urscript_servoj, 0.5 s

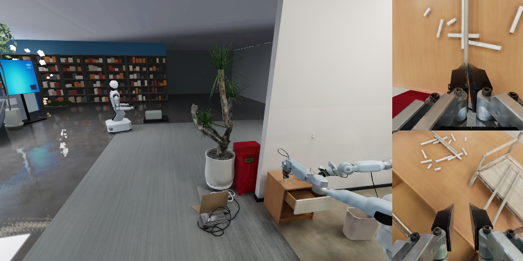R joints 46 66 -82 90 114 -31 27, 658 59 478, 64 35 -69, 63 -75 20, 19. L joints -29 -60 64 -34 -14 -8 60, 795 266 410, 45 -27 -85, -87 9 -49, 3. Camera -629 1500 1481, 93 -20 -32, -22 -98 0
servoj([0.8048, 1.1579, -1.4291, 1.5782, 1.9971, -0.5399, 0.4785]) # right
rq_move(208) # right
servoj([-0.5023, -1.0499, 1.1194, -0.5895, -0.2452, -0.1446, 1.0554]) # left
rq_move(247) # left

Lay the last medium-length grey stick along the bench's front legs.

servoj([0.8752, 1.1632, -1.5893, 1.5499, 1.6284, -0.4104, 0.0571]) # right
rq_move(207) # right
servoj([-0.5132, -0.7122, 1.1127, -1.2692, -0.2080, 0.2511, 0.8370]) # left
rq_move(255) # left
